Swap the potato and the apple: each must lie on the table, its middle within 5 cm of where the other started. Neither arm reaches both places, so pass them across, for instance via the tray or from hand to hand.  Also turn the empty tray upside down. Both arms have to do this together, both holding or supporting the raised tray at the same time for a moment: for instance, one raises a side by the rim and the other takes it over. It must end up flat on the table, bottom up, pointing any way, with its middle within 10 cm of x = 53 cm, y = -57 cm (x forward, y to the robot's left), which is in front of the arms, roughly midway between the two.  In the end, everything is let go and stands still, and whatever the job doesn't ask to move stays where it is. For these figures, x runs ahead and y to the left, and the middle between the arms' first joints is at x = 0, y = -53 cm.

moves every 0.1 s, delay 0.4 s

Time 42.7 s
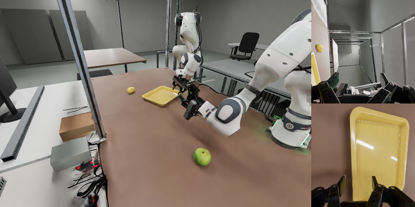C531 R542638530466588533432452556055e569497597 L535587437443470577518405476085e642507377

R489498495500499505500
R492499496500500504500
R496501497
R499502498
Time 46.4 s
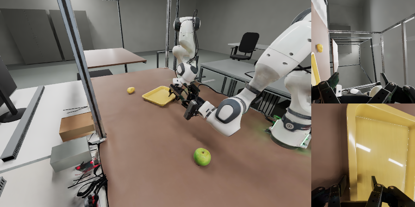C531 R534655531461586533434449555038e565505586 L535587437443470577518405476085e642507377

R502497501500501500483
R502497501500501500483
R502497501
R502497501
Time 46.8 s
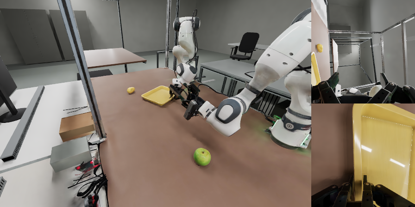C531 R534656532461586532433450555018e565505586 L535587437443470577518405476085e642507377

R502497501
R502497501
R502497501
R501497501
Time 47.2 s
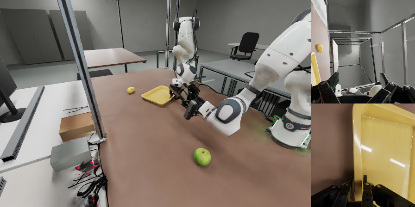C531 R534656532462586532433450555018e565505586 L535587437443470577518405476085e642507377

R500498501
R500498501
hold
hold
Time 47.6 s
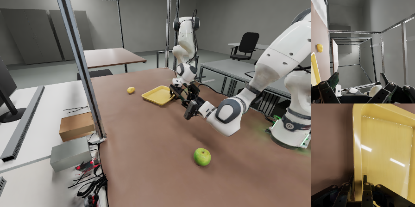C531 R535655532461586532434450556018e565505586 L535587437443470577518405476085e642507377

hold
R498493502
R497486503
R495475505
R493466507
R493459509
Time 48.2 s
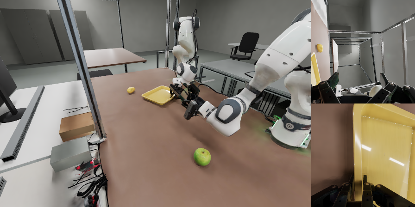C531 R535655532461586532434450556018e565504587 L535587437443470577518405476085e642507377

R492455510501498498490
R491450512501498497490
R490446513501498497490
R489442511499498495490
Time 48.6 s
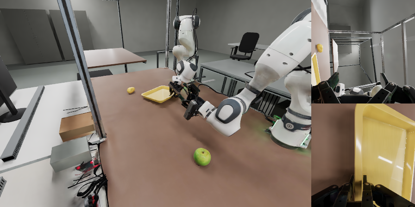C531 R532647533460586532436449557017e566501592 L535587437443470577518405476085e642507377

R488439508498498494490
R488433500492499488490
R488427493488499484490
R487419486483500479490
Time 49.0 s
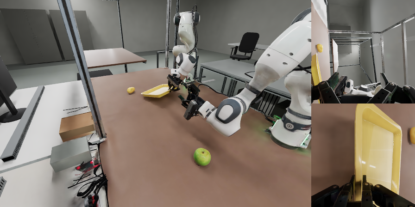C531 R529632536461586533436449558015e568494603 L535587437443470577518405476085e642507377

R484414482481500477490
R484419480480500478490
R484425477481500480490
R485446474481500481490
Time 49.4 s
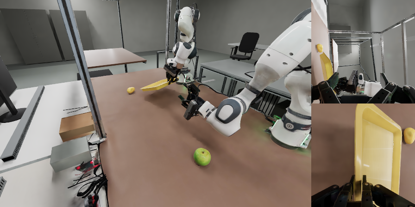C531 R526612535474593524432464564015e571488619 L535587437443470577518405476085e642507377

R486463472482499481490
R483481469480499479490
R479490467477500478490
R474493463474501477490
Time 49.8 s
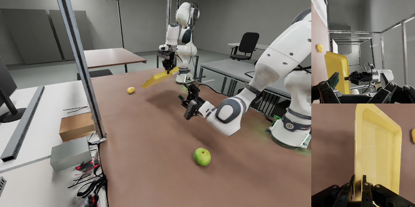C531 R523588532498600502431497572015e573486633 L535587437443470577518405476085e642507377

R469495461473502477490
R466492459472503478490
R464487458472503479490
R463481457471503479490
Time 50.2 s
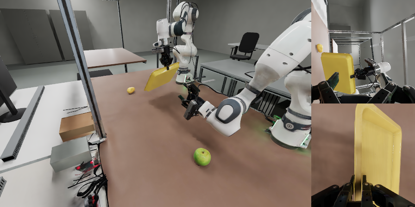C531 R522584527520596482435527571015e572486636 L535587437443470577518405476085e642507377

R464476457471502479490
R462475458471502479490
R461477459471502479490
R460480460470502480490
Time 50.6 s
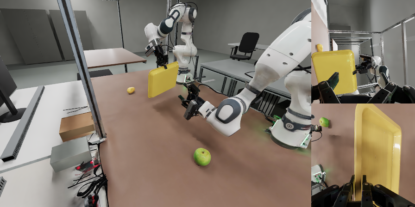C531 R518581520542578454450562561015e567486633 L535587437443470577518405476085e642507377

R459484460470502481490
R458487461470502481490
R459489461470502481490
R459494462470502481490
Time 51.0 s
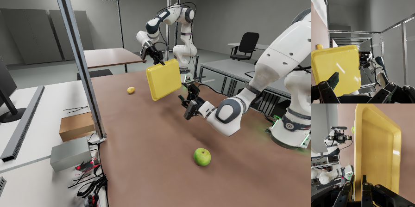C531 R512570511558543430476590536015e559489623 L535587437443470577518405476085e642507377

R460498463470502482490
R463502465471502483490
R465505467473502484490
R469506471477502487490
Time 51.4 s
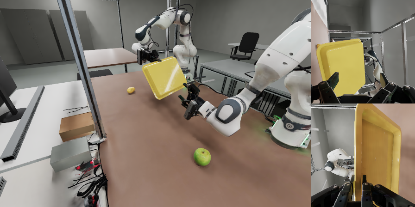C531 R507564504561510422497599510015e550495613 L535587437443470577518405476085e642507377

R472506475480502490490
R476506479484501494490
R480505483487501496490
R483505487491502499490
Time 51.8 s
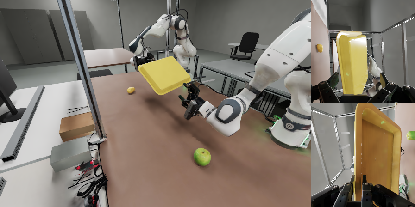C531 R500561496557473423520596481015e538505601 L535587437443470577518405476085e642507377

R485506490494502501490
R486507492496502502490
R487508492496502502490
R488509492497502502490
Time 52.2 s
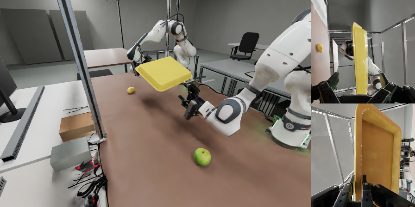C531 R497561494556462426526592472015e533511597 L535587437443470577518405476085e642507377

R490510493497502502490
R493509494
R496506496
R498502498
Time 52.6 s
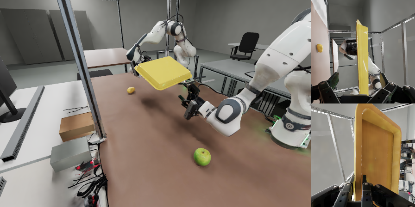C531 R496560493555461426525592470015e532513596 L535587437443470577518405476085e642507377

hold
R501497501
R501496501
R502497502
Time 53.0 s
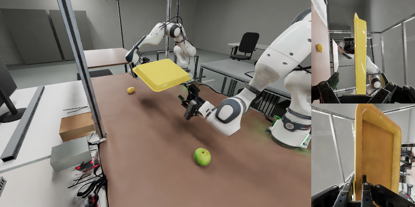C531 R494564491555460427524592468015e530515595 L535587437443470577518405476085e642507377

R502498502
R502498502
R502498502 L499499508500498501500
R502498502 L498497516501496501500
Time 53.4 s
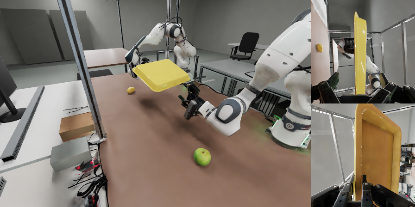C531 R494563491555460427524592468015e529516594 L535587437443470576518405476085e642507377

R502498502 L495495525502495501500
R502498502 L494493531503495501500
R502499502 L487491533502497501500
R502500501 L481489534
R502500501 L477489530
L473488527
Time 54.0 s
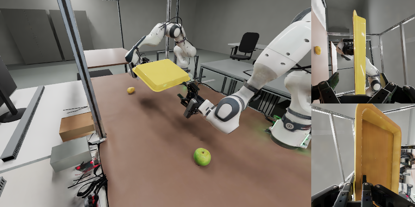C531 R494563491555460427524592467015e530516595 L533585444439467572520406474085e641507379

L474489521
L477491517
L482495511
R500502498 L487499506
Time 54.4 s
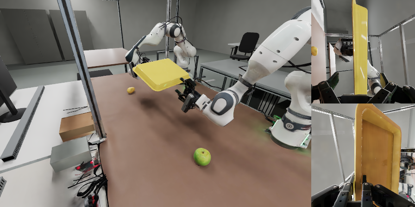C531 R494562492555460427524591467015e530515595 L530582452439467572521406474085e640507382

R500502498 L489501503501500499460
R500502499 L490502502502500499460
R500501499 L490501502502500499460
L491501503502500500460
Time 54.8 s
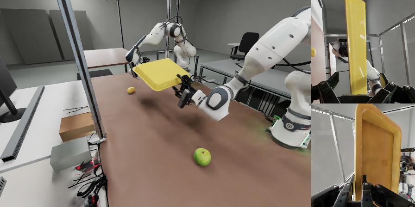C531 R494562492555459427524591467015e530515595 L527579456439467572522406476085e640507384

L492501503502500500460
L493503502501500500460
L495502500501500500469
L496501500501500500469
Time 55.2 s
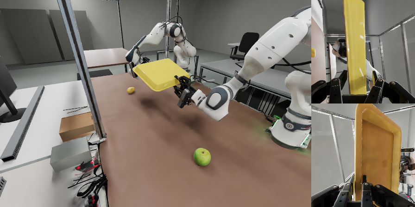C531 R494563492554460426524592468015e530515595 L526579456438467572522405476037e639507384

R502501499 L498501500501500500469
R503500498
R504500498
R504500498
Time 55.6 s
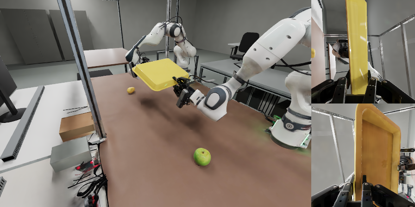C531 R493563492554460426524592468015e530515595 L524580456438467572522406475032e638508384

R504500498
R504500498
R504500499
R504500499
R504500499
R504500499
R504500499
R504500499
R504500499
R505496497500498500514
R506492495500498500511
R508493494501498501522 L501502500499500499490
R506497493503499502514 L501505499
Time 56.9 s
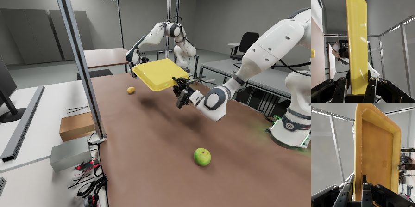C531 R493563492554460426524592468015e530515595 L524580456438467571522406475032e638508384

R500511494507500505524 L502510497496500498490
R496523496510501507514 L502516495495500497490
R496541498513500510517 L504526495492501494490
R495555498516500512506 L505532495491501493490
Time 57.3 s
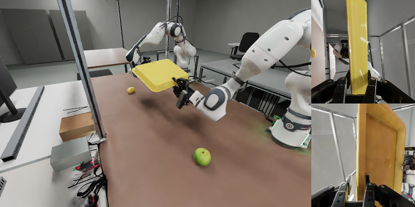C531 R497560490556459428524591467038e531514595 L524582457438467571520405474032e637509384

R494570498518500515511 L506540495488502492490
R494580498518499517506 L507545495487502491490
R495586498518498519512 L507551494485502490490
R494590497518498519507 L506553494485502490490
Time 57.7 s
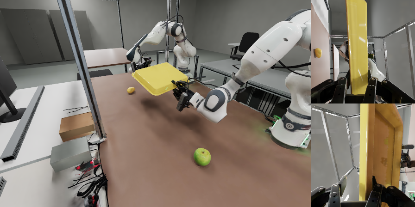C531 R499568488559471424519596478057e532514595 L524588455436474572515403479032e637509384

R493592496518497519513 L504556494484502489490
R493593495519497519507 L503558495484502489490
R494592495518496519513 L502559496484502489490
R494591495518496518506 L501558497484503490490
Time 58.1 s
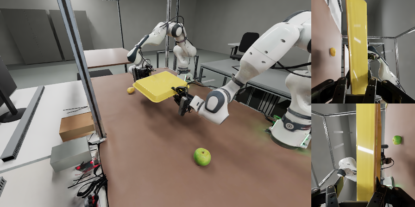C531 R501594487562499421502600501070e533516591 L524602455434490574505401491032e635511386

R494583496516496517506 L501555499484503491490
R493576496514496515500 L500551499485503491490
R493562497511496513500 L501543500487503493490
R492551497509496510500 L501537501488503494490
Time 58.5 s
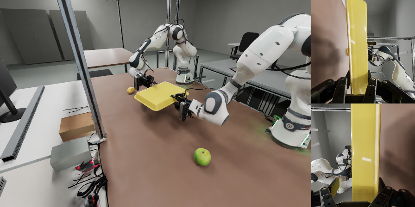C531 R502617485561522424488597519083e534521586 L524615454433504574495400501032e633513387

R492540496507497509500 L502531501490503495490
R492533496505497507500 L502527501491503496490
R487523503504497506500 L502520502492504497490
R483516509503497505500 L503515502492504497490
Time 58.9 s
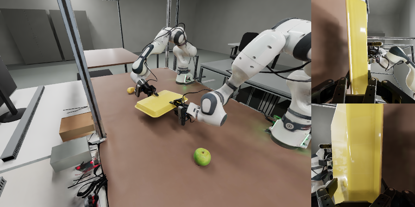C531 R502639485559541430476591534084e534527580 L523628454434517573486402511032e629516389

R477511516502497504500 L503512502491504496490
R472507520501498503500 L504511501490504495490
R469506525 L505508500491504496490
R466504529 L507510496491503495490
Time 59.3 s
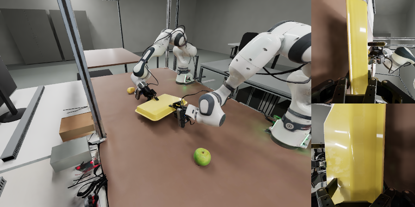C531 R502644485558546432472589536083e534529579 L523632454434522572483403515033e628518390

R465492530501498503500 L510510493493503496530
R466480529502498504500 L511509491494503497530
R468464527503498505500 L511512490493503496530
R472451527505499506500 L510515491492503496522
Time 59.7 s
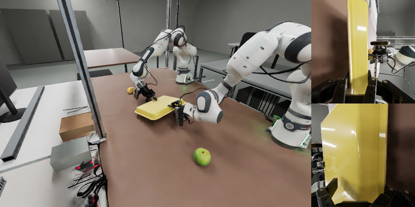C531 R498645490557548434471588538083e533529579 L521633457436527572481404519033e627518392

R477455525506500505500 L509519493492502494511
R483464524506500503500 L507523495491502493500
R491482522505501502500 L506526496490502493500
R496498519504501501500 L503527496490502493500
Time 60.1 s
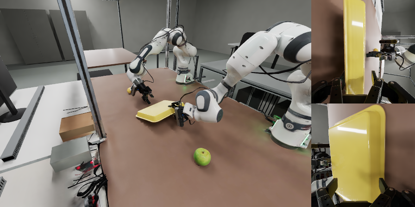C531 R490637495556552436466586539083e533526583 L523637455438534570477406525062e627518393

R498507517504501500500 L502523496492502494500
R497511515504501500500 L501518496494502495500
R495509514504500500500 L505510490496501497500
R494508513503500501500 L510504484497501499500
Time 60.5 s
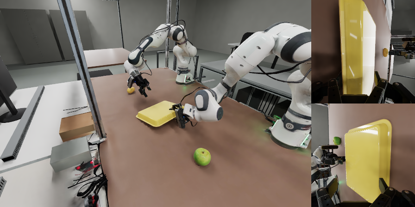C531 R486626497555554436463584540083e534519586 L525645454441545567470411533062e626519395

R494506511 L516500478
R496505507 L522498474
R498503503 L528495471
L534495468
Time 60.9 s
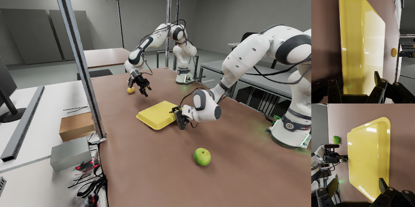C531 R486627500555556437464583542083e535518587 L526650452443551565466414537062e625520396

L536485468498503500500
L536475471497503499500
L536457474495503497500
L535442476494503496500
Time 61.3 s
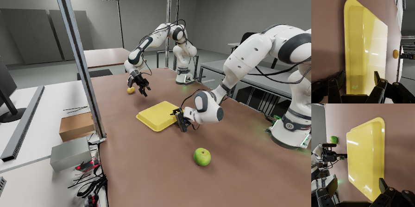C531 R485628501554556438463583543083e535518587 L528650446443552564465414538062e627519395

L532443479494502496522
L530449483494502497522
L527468489496502498521
L523484494497502498509
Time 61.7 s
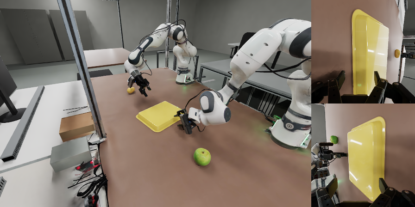C531 R486628501554557438463582543083e535518587 L534644438445555563463417541062e633512393

L519495496
L516499497
L513499497
L512498497
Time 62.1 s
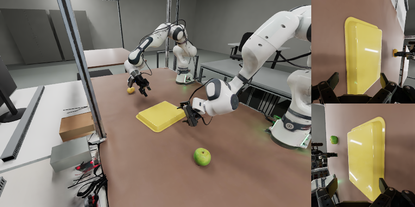C531 R486628501554557438463582543083e535518587 L538632435446559560461419544084e642503395

L510497496
L507495497
L505495498
L502496500
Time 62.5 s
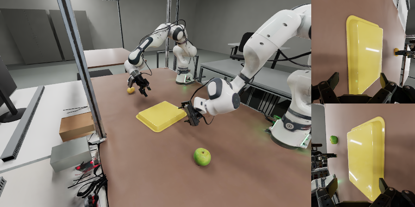C531 R486628501554557438463582543083e535518587 L540633435448560560461420545084e643502395

L501498501
hold
hold
L498502500
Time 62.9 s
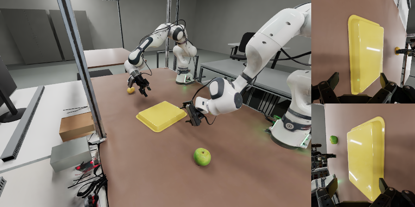C531 R486628501554557438463582543083e535519587 L542632434448560560461420546084e645501395

L498502500
L498502500
L498502500
L498502500
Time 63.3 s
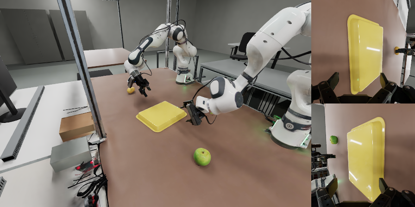C531 R485628501555557438463582543083e535519587 L542632434448560560461420546084e645501395

L498502500
L498502500
L498502500
L498502500
L498502500
L498502500
L498501500
L498501500
L498500500
L498500500
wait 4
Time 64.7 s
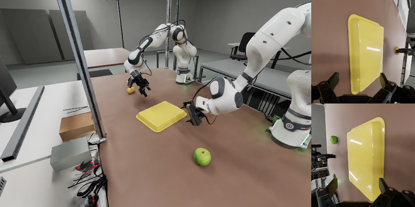C531 R485628501555557438463582543083e535519587 L542632434448560560461420546084e645501395

hold
hold
hold
hold
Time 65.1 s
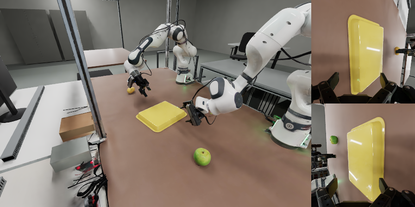C531 R485628501555557438463582543083e535519587 L541632434448560560461420546084e645501395

hold
hold
hold
hold
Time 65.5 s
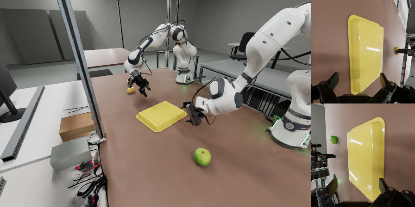C531 R485628501555557438463582543083e535519587 L541632434448560560461420546084e645501395

hold
hold
hold
hold
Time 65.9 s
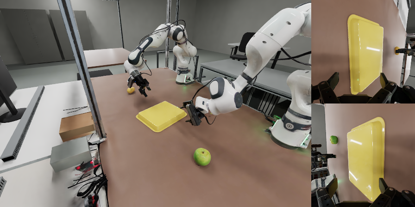C531 R485628501555557438463582543083e535519587 L541632434448560561461420546084e645501395

done
